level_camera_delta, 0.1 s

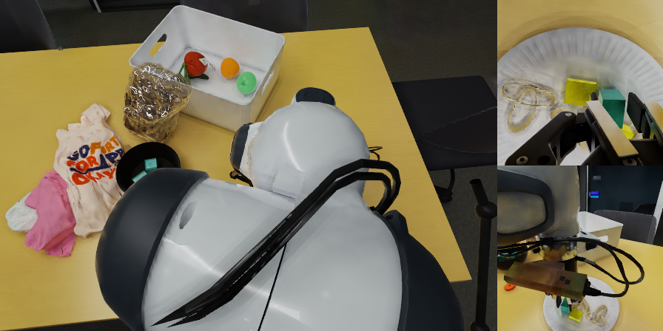R 115 781 367, 0 100 -1, -93 0 -36, 34. Camera 820, 0 88 47, 100 0 0

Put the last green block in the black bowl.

R499502500500500501497
